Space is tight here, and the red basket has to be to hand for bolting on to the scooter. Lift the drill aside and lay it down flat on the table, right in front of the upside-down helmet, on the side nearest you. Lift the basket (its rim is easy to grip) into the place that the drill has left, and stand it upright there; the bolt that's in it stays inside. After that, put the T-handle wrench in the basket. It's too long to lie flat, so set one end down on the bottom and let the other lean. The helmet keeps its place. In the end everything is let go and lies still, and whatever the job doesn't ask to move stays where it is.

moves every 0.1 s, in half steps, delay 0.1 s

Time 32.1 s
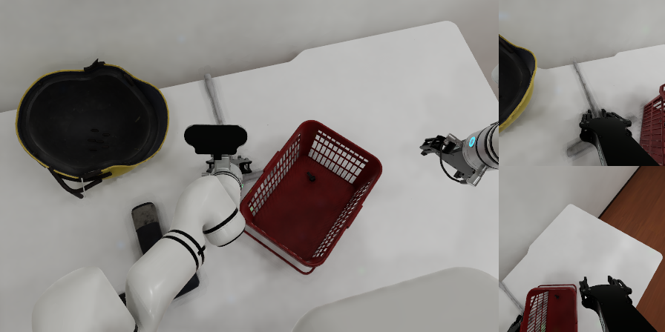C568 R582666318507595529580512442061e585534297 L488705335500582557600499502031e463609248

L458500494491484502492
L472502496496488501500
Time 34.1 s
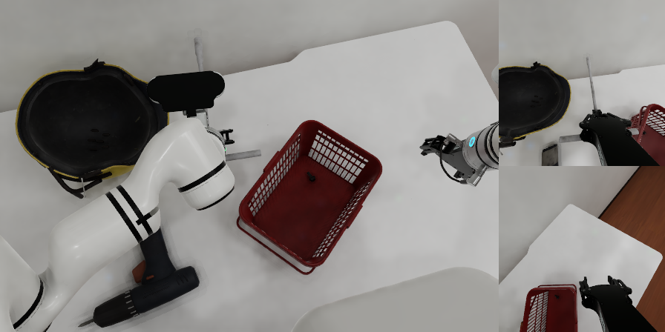C568 R582666318507595529580512442061e585534297 L480672333493585552599500514009e445595255

hold
hold
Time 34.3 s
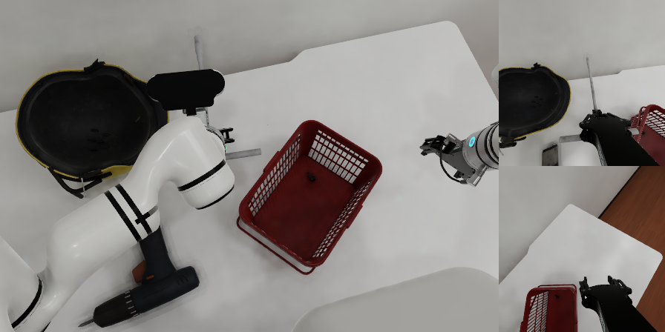C568 R582666318507595529580512442061e585534297 L480671333493585552599500513009e445594256

hold
hold
hold
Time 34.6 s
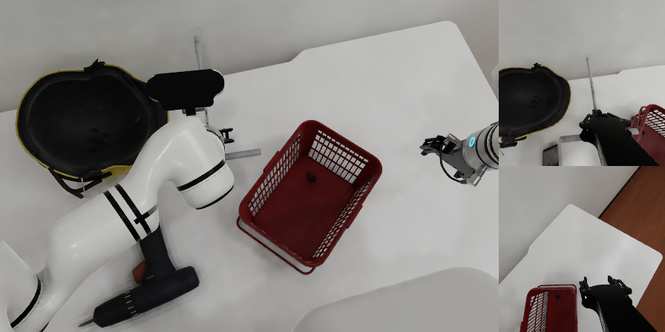C568 R582666318507595529580512442061e585534297 L480671333493585552599500513009e445594256

hold
hold
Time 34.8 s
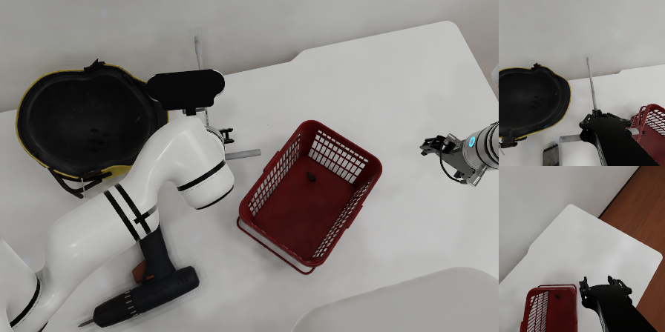C568 R582666318507595529580512442061e585534297 L480671333493585552599500513009e445594256

hold
L504496493500508500492
L506492485498516501492
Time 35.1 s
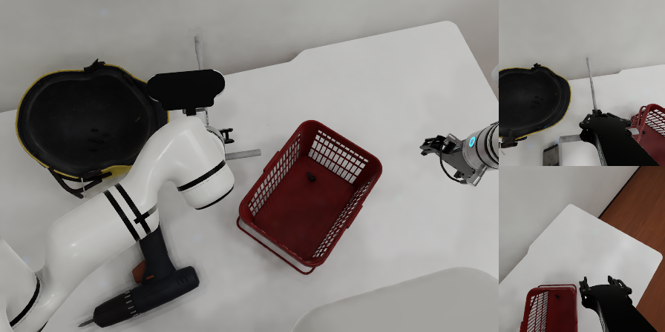C568 R582666318507595529580512442061e585534297 L480671333494585552599500512009e444594256

L508486465493532504492
L510478451490546506492
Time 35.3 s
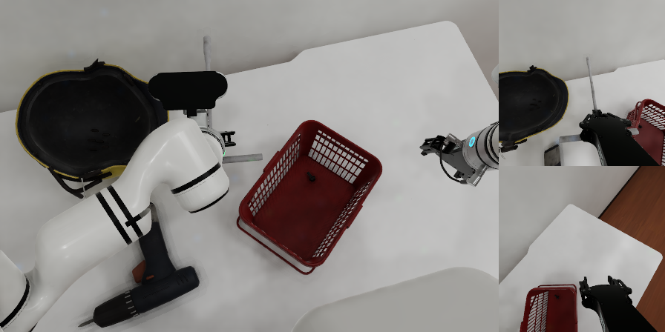C568 R582666318507595529580512442061e585534297 L482670331497586551600501503009e441592255

L512472441488554505492
L512470437488558505492
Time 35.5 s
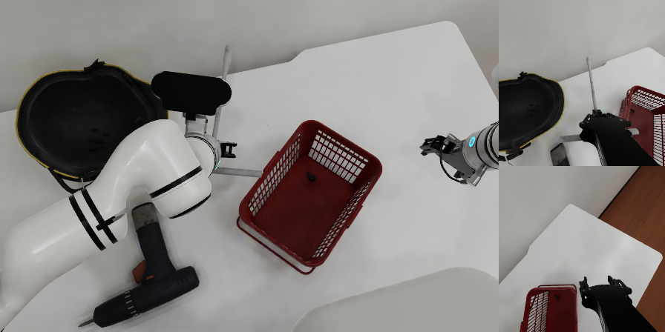C568 R582666318507595529580512442061e585534297 L483667325505588548599504484009e436588254

L512470435488558505492
L514470435488558505492
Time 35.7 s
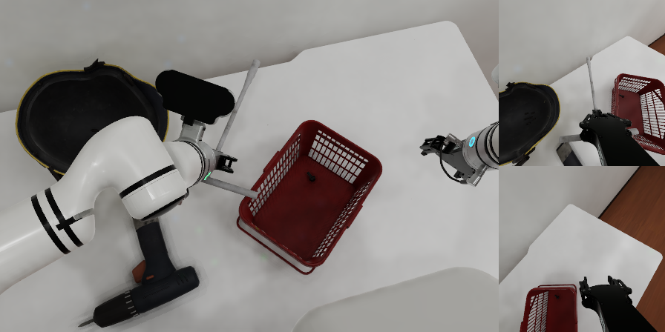C568 R582666318507595529580512442061e585534297 L485664318513590542592505462009e431583253

L516468436488558505492
L518466436488558505492
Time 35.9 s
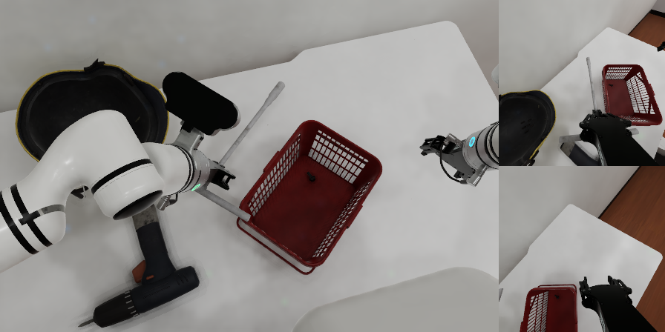C568 R582666318507595529580512442061e585534297 L487662311519592534582505442009e427578252

L520474443487556509492
L527482449486556513492
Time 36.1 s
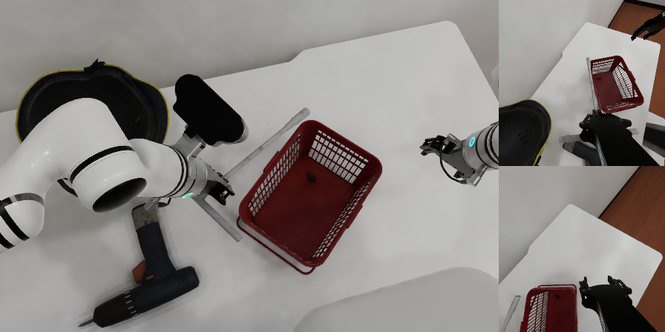C568 R582666318507595529580512442061e585534297 L488659305523594526567504426009e426573253

L540510470483550524492
L550534485481546536492
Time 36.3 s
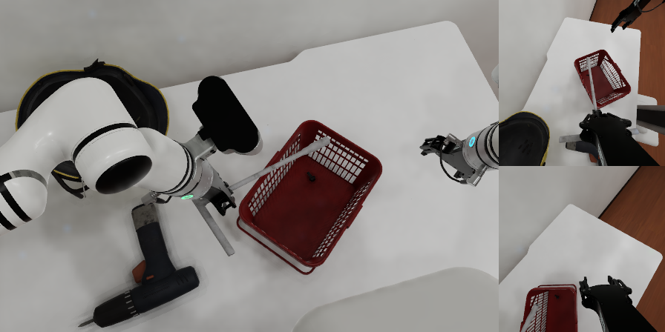C568 R582666318507595529580512442061e585534297 L491658300521596517551504414009e430570257

L559560498486534529492
L555578503491520518492
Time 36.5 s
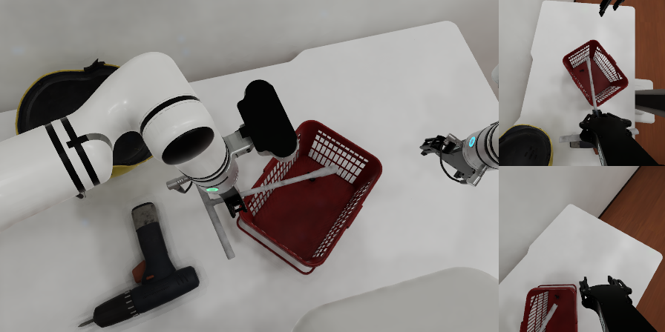C568 R582666318507595529580512442061e585534297 L496662300511599509537504407009e441570265

L536586504495508509492
L536580504
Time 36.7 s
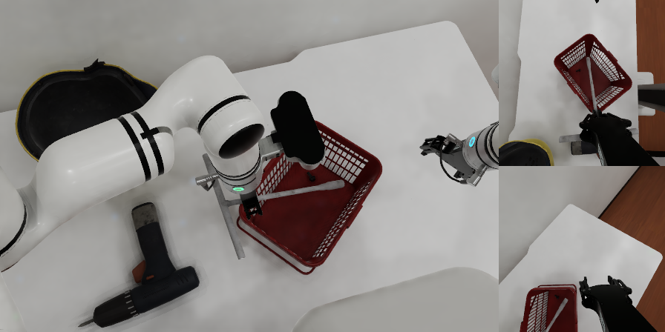C568 R582666318507595529580512442061e585534297 L500670301506600506531504405009e451574268

L524558503
L515542500
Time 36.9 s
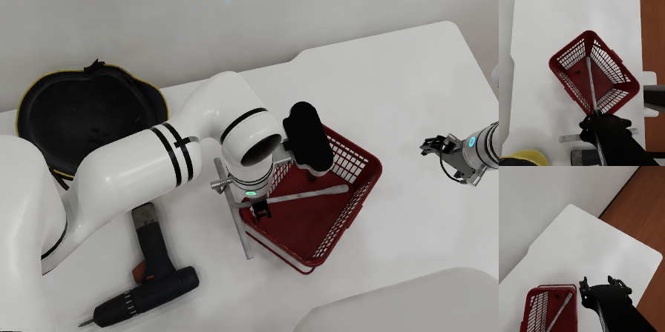C568 R582666318507595529580512442061e585534297 L503677302505600506530504405009e456578268

L507520498
L501510496
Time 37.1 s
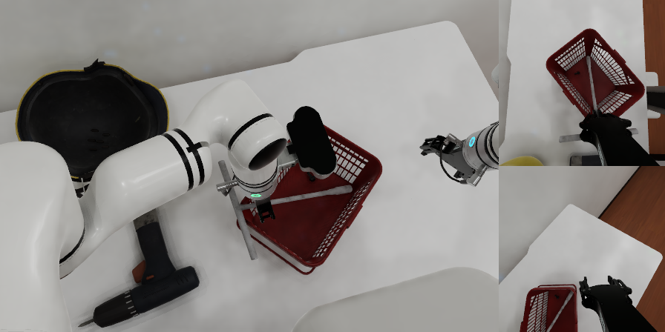C568 R582666318507595529580512442061e585534297 L505680302506600506530504405009e458580268

L499504496498500499516
L499504496498500499516
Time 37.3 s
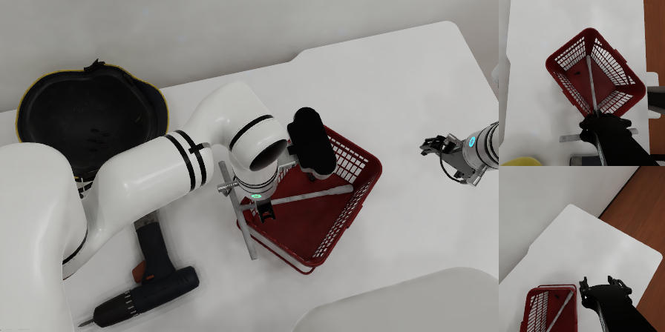C568 R582666318507595529580512442061e585534297 L505680302505600506530504405009e458580268

L500502494498498499513
L500502494
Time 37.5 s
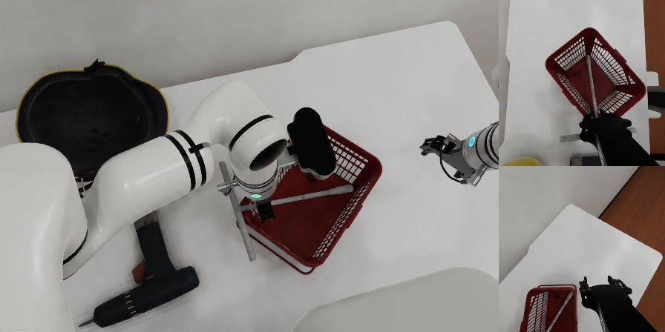C568 R582666318507595529580512442061e585534297 L504681302505600506530504405022e459580268

L499502496
hold
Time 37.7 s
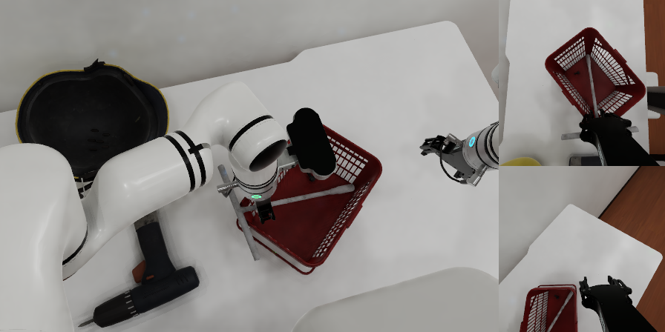C568 R582666318507595529580512442061e585534297 L505681302506600506531504405023e458580268

hold
hold
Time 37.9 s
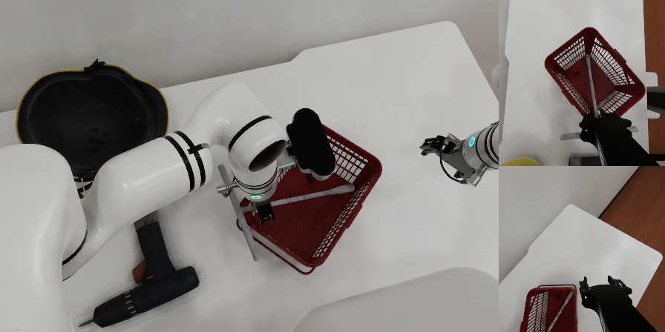C568 R582666318507595529580512442061e585534297 L504681302506600506531504405023e458580268

hold
L500488500
L500478500
L496450501
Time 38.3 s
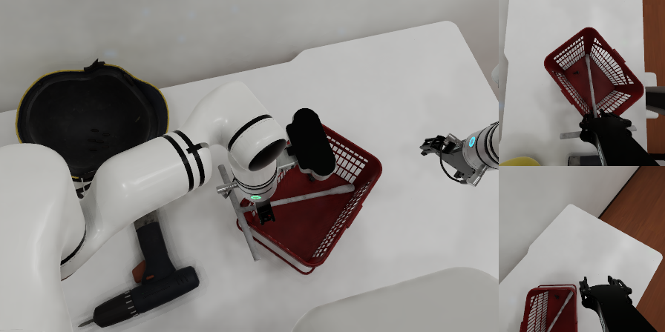C568 R582666318507595529580512442061e585534297 L504680301506600505531503405023e458580268

L490428499
L462418494502502501519
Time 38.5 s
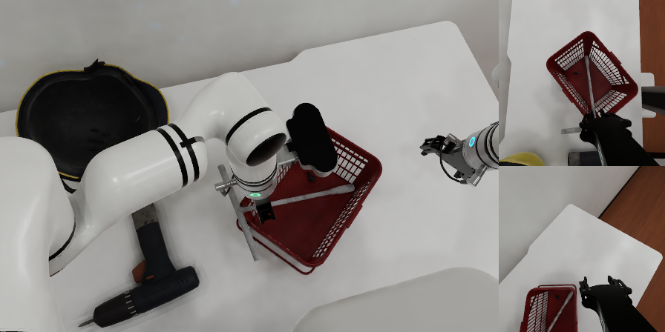C568 R582666318507595529580512442061e585534297 L504674301506600505531503405023e456577268

L437420487502502501519
L426432483499500502527
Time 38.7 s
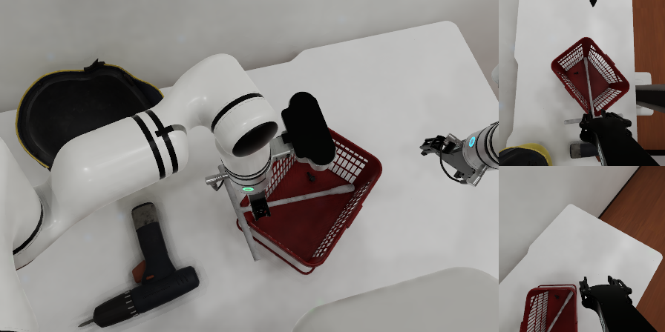C568 R582666318507595529580512442061e585534297 L500666300506600505530503405035e450572268

L430440484499498502517
L451458488500500500515
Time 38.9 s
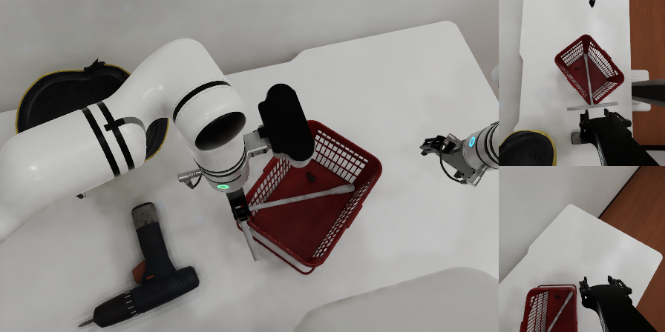C568 R582666318507595529580512442061e585534297 L493659298506600505530503405051e443568266

L466474495502500501507
L487488496
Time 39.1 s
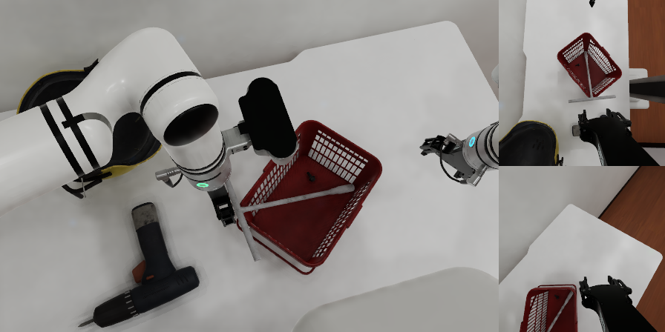C568 R582666318507595529580512442061e585534297 L488656297505600505530503405059e439565264

L494496498
hold
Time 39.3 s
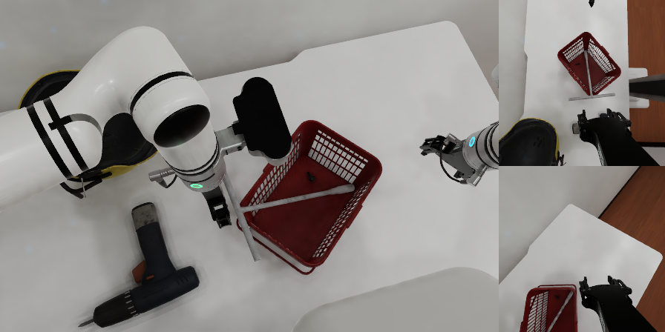C568 R582666318507595529580512442061e585534297 L487655296505600505530503405061e438565264

hold
hold
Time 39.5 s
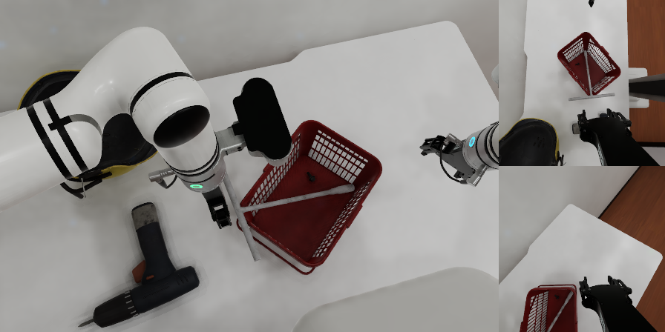C568 R582666318507595529580512442061e585534297 L487655296505600505530503405061e438565264

hold
hold
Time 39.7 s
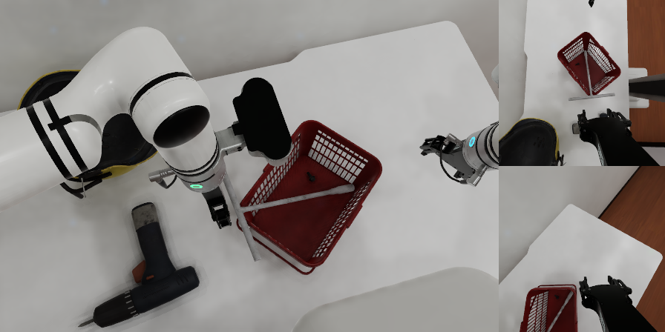C568 R582666318507595529580512442061e585534297 L487655296505600505530503405061e438565264

hold
hold
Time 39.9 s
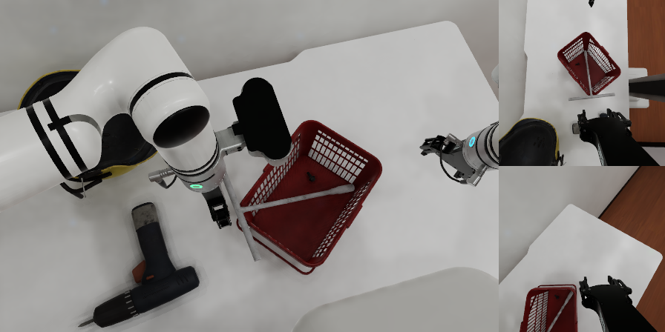C568 R582666318507595529580512442061e585534297 L487655296505600505530503405061e438565264

hold
hold
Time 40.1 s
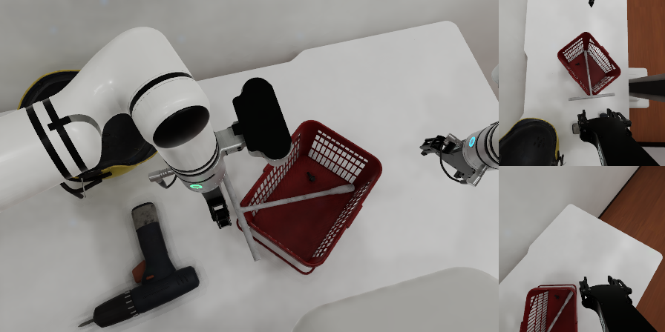C568 R582666318507595529580512442061e585534297 L487655296505600505530503405061e438565264

hold
hold
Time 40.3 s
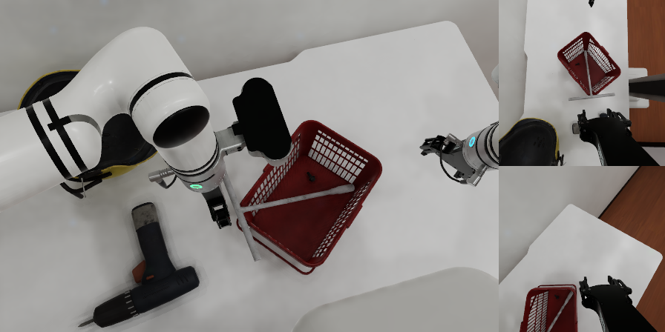C568 R582666318507595529580512442061e585534297 L487655296505600505530503405061e438565264

hold
hold
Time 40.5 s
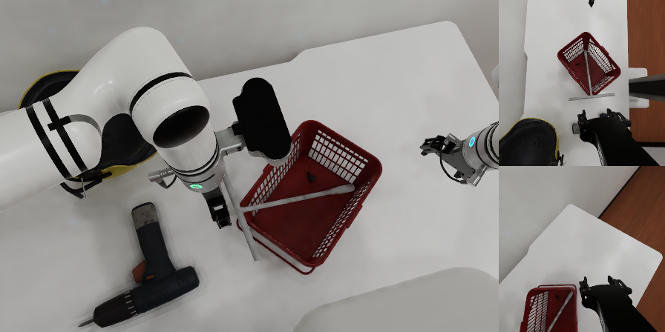C568 R582666318507595529580512442061e585534297 L487655296505600505530503405061e438565264

done
